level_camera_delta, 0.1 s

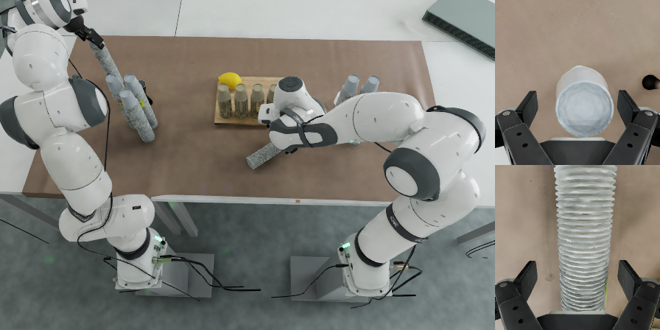R 114 1095 625, 0 100 -2, -58 1 81, 83. L -580 906 954, 13 97 21, 86 0 -51, 83. Camera 1130, -1 90 44, 100 1 0

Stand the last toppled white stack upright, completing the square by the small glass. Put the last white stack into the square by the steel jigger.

R495512503501500501499 L503502501501501499501
